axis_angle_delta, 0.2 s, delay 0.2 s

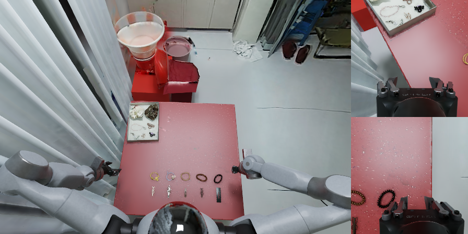R 328 -327 113, 12 0 -99, 0 -100 0, 35. L 329 382 111, 40 -22 -89, -48 -88 0, 71. Camera 33 3 1357, 46 3 -89, 5 -100 -1

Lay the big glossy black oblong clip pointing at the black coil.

done
